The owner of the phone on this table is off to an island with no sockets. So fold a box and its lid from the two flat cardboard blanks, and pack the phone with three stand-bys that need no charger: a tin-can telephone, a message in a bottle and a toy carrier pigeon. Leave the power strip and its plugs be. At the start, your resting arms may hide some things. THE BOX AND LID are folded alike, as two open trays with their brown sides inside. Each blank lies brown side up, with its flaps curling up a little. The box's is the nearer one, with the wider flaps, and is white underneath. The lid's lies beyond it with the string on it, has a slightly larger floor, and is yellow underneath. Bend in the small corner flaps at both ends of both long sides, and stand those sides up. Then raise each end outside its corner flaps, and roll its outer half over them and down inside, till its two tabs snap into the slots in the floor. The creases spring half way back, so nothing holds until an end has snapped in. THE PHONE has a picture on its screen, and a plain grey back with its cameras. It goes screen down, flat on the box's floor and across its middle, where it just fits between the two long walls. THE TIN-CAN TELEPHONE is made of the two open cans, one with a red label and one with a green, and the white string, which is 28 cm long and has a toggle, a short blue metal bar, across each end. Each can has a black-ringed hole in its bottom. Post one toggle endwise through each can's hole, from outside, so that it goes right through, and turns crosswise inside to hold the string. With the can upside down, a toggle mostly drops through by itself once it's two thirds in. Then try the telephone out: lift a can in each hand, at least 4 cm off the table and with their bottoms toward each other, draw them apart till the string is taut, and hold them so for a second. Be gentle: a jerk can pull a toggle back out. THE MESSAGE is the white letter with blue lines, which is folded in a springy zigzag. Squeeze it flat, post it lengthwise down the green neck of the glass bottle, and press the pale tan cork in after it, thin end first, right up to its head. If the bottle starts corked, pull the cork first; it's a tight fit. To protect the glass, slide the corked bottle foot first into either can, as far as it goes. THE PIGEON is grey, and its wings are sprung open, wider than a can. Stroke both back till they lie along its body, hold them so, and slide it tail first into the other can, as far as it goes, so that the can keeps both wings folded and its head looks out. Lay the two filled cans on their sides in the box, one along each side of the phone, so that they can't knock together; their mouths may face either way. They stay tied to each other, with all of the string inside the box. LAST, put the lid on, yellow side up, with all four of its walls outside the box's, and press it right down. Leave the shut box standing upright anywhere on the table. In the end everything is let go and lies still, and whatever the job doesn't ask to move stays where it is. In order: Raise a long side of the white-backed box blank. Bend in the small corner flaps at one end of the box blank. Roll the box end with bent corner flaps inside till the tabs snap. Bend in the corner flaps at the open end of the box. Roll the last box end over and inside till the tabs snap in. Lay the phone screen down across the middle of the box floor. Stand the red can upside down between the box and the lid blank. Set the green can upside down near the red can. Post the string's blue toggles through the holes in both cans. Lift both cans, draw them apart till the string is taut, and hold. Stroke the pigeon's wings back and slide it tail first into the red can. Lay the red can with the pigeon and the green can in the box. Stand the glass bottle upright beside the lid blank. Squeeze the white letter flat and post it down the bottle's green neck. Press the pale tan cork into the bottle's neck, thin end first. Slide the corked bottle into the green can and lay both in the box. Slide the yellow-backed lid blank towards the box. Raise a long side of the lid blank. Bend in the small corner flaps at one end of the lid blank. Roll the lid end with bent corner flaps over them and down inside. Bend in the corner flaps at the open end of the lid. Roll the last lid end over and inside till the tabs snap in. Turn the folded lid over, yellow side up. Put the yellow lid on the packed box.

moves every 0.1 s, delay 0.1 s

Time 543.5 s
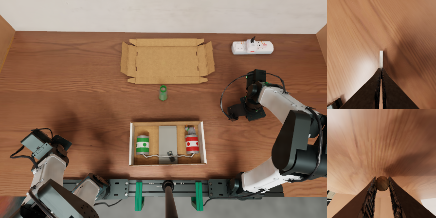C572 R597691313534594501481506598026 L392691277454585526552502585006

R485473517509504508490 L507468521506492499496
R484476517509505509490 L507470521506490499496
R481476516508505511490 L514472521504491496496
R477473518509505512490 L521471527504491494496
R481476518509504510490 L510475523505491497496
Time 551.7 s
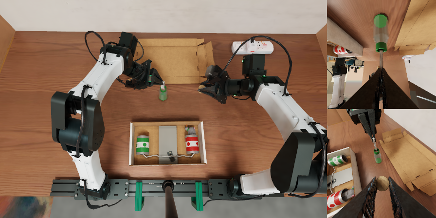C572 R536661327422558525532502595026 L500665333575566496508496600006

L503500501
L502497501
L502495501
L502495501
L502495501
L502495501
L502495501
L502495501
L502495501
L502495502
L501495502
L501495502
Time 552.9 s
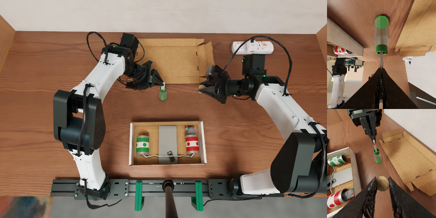C572 R536661327422558525532502595026 L501666333575566495508498600006

L501496502
L501496502
L500496502
L500496502
L500496502
L500496502
L500496502
L500496502
L500496502
L500497502
L500498501
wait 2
L500500500
L500503500499500500496
L500506499498500501496
L500508500
L500510501497500501496
L500512501497500501496
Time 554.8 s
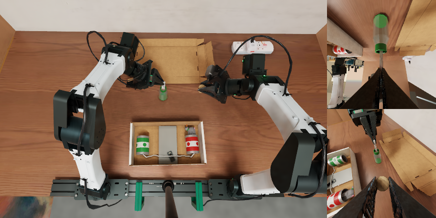C572 R536661327422557525532501595026 L501666333575566495508498600006

L500513500496500501496
L500512500497500501496
L500512500497500501496
L500512500497500501496
L500511501497500501496
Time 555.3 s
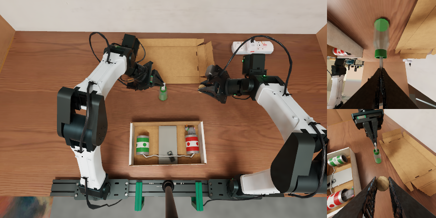C572 R536661327422557525532501595026 L501670333575566493508501600006

L500512501497500501496
L500512500497500501496
L500512500497500501496
L500509500
L500506500
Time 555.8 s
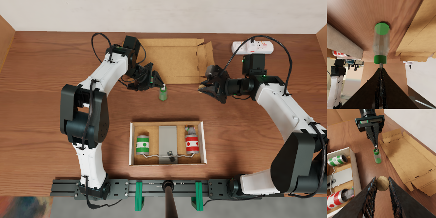C572 R536661327422557525532501595026 L501673334574567491508504600006

L500504499
L500504499
L500504499
L500504499
L500504499
L500504499
L500504499
L500504499
L500504499
L500502500
hold
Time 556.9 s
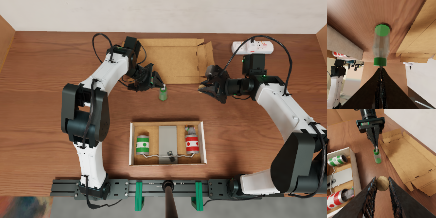C572 R536661327422557525532501595026 L501674334574567491508505600006

hold
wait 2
L500500500500500500530
L500501500500500500530
L500501500500500500519
hold
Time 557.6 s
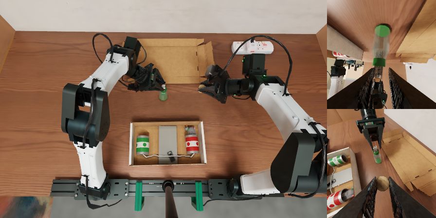C572 R536661327422557525532501595026 L501674334574567491508505600034

hold
hold
hold
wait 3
L487493498501500501500
L474485496503501501500
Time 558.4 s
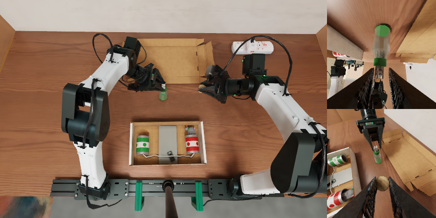C572 R536661327422557525532501595026 L501674333574567490508506599034

L467478496506502500500
L469474503516505500500
L476469505525509500500
L486469502530512501507
L489473499531513501507
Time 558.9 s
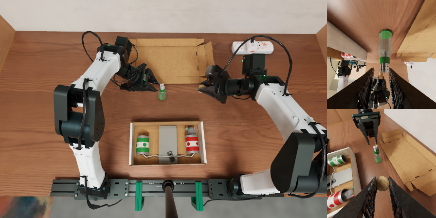C572 R536661327422557525532501595026 L494670332573568491513499599036

L489481498530513502506
L489485497528513503500
L490486497528513504505
L490485498529512504500
L491486498529512504505
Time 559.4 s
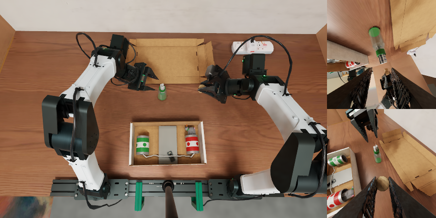C572 R536661327422557525532501595026 L493665333573568504529464589046

L492486496528512504500
L493488496528513504500
L493489496528513504500
L493490496529513504506
L494490495529513504506
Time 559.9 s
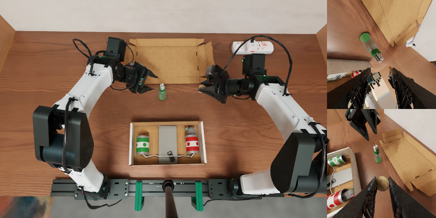C572 R536661327422557525532501595026 L492664333573566515541439568051

L494490495529513504506
L494490495528512504500
L494491495528512504500
L494491495528512504500
L494491495529513504506
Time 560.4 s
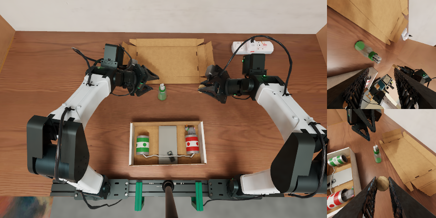C572 R536661327422557525532501595026 L492663333575561524550423539057

L495491494529513504506
L495490494529513504506
L495490494528513503500
L494489494529513503500
L494490494529513503500
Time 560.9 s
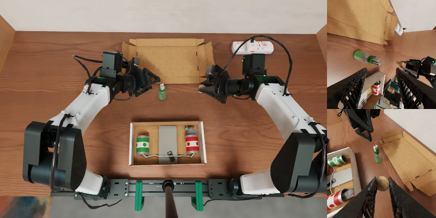C572 R536661327422557525532501595026 L493663333577555531556417508065

L493490494529513503505
L493489494529513502505
R486497502502499500490 L492490494529513502505
R471494504504497501490 L493491493529513502500
R460493503503497501490 L493493493529512503500
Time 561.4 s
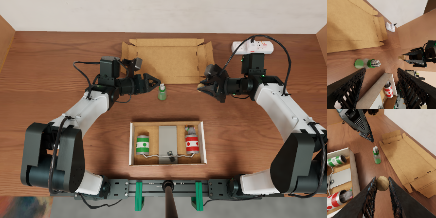C572 R531659329421555526529496596026 L493663332583544535555422469072

R460495502501498501490 L493495493529512503500
R462496503500500501490 L493498493528512503500
R464498505500501500490 L493501493528512503500
R466501506499501499490 L493507493527513503500
R467503508498502499490 L493513493525513503500
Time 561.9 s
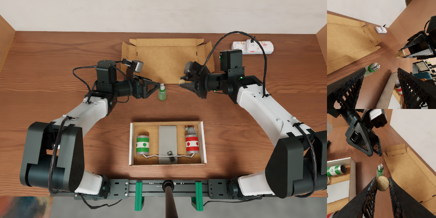C572 R513654329417550524521490597026 L493661332588533535548440436072

R472510510498503498490 L493517493525512503500
R477519509496504498490 L494517492525512503500
R481525509495505497490 L494518491525512503500
R483526509494505496490 L494518492525512503500
R491523507494505496490 L494522492526512503500
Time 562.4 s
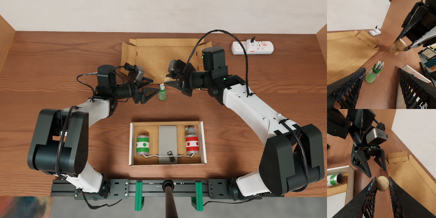C572 R501654331416548523520488597026 L493667332592525531539461416072

R498518508496505497490 L495525492526512503500
R502513508498504497490 L497531493520509502500
R503514507497504497490 L499531494514506502500
R503514506497503497490 L499528494508503501500
R503514506497503497490 L499518494505502501500
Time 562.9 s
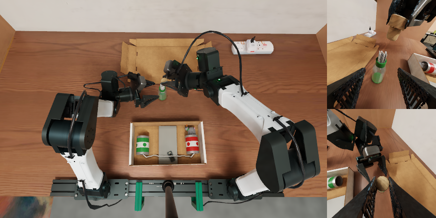C572 R499655331416549524521489597026 L494677332595520525528485405072

R503514506497503497490 L499515494
R503515506497503497490 L500513495
R503515506497503497490 L500514496
R503513504498503497490 L500513496
R503509504498503497490 L501511496
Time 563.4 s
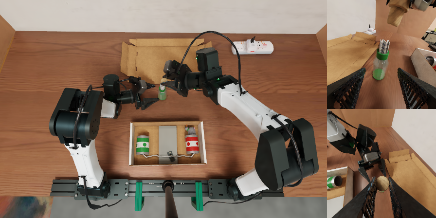C572 R499657332416550524522490597026 L494684331595519525528486405072

R503509503498503498490 L501509497
R503508503498502498490 L501509497
R502508503498502498490 L501509498
R502508503499502498490 L501506499
R502508503499502498490 L500503499
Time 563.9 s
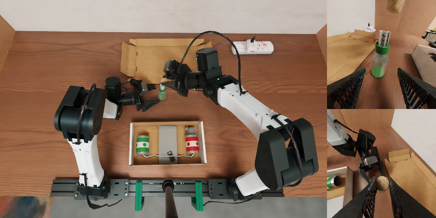C572 R499657332417550524522490597026 L495688331595519524527486405072

R502508503499502498490
R503508503499502498490
R503508503499502498490
R502508502499502498490
R502508502
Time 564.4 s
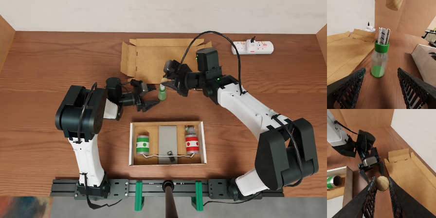C572 R500657332417550524523490597026 L495688331595519524527487405072

R502508502
R502508501
R502507501
R502507501
R501507501
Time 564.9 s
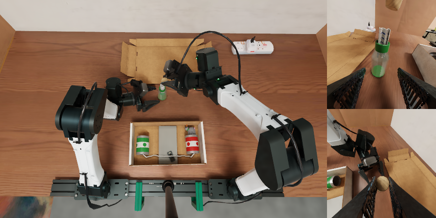C572 R500657332417550525523490597026 L495688331595520525528487405072

R501507501
R502507501
R501507501
R501507501 L500498501
R501507501 L500498501
R501507501 L500498501
R501507501 L500498501
R501507501 L500498501
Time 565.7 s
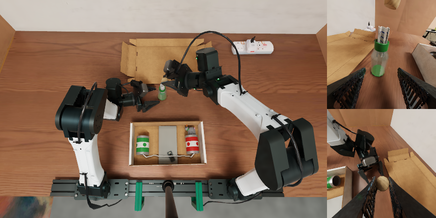C572 R500658333418551525523490597026 L494688331595520525528488405072

R501505500 L500498501
R501503500 L500498501
R501502499
R500502499 L500498501
R500502499
R500502499 L503499503503500499500
R500502499 L506499506505500499500
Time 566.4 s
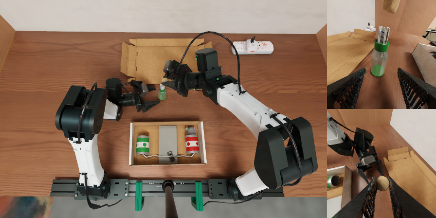C572 R500658333418552525524490597026 L494688331595519525528489405072

R500502499 L509503506504500499500
R500502499 L511508505501499499500
R500502499 L508511504
R500502499 L507512504497499499500
R501502499 L507511505498499499500
